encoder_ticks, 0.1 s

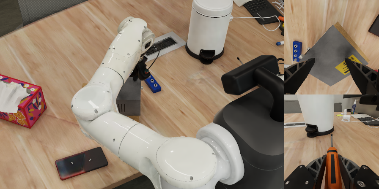R joints -127 -31 97 -95 65 -4 -12, 412 -511 50, 87 -20 -45, -22 -98 0, 24. L joints 8 -74 -8 -71 20 -25 -88, 529 26 177, 21 4 -98, -19 98 0, 73. Camera -272 488 1072, 58 -38 -72, -55 -84 1
598,1697,3151,964,2782,2007,1916,24,2134,1210,1955,1240,2281,1762,1050,73

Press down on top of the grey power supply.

581,1702,3172,949,2788,2014,1910,0,2134,1210,1955,1240,2281,1762,1050,74
